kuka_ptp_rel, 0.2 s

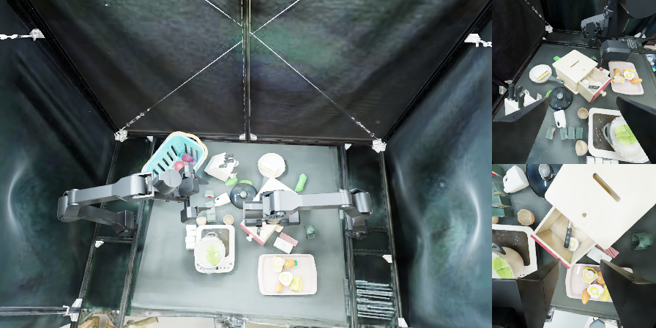R joints 18 104 99 -81 2 90, -8 -108 182, 3 7 -100, 4 -100 -7, 50. L joints 1 69 75 -44 1 0, 53 109 290, 11 -78 -62, -99 -14 1, 86. Camera -291 -43 1340, 40 2 -92, 1 -100 -1

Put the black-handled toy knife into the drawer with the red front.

END
